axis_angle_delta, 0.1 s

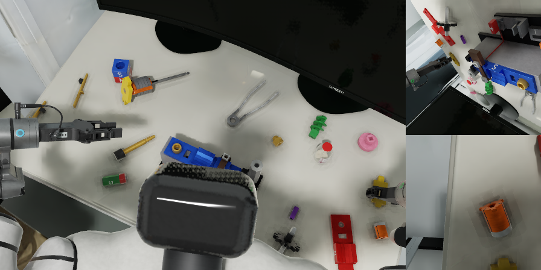R 292 -390 38, 25 -2 -97, 14 99 1, 46. L 299 205 219, 34 -86 -39, 56 51 -65, 36. Camera -44 -20 981, 42 5 -91, 13 -99 0

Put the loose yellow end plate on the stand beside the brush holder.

right position: -0.1 -0.1 -0.9; rotation: -0.10 0.80 -0.59 0.2; gripper: 4.6
left position: 0.0 0.0 0.0; gripper: 3.7
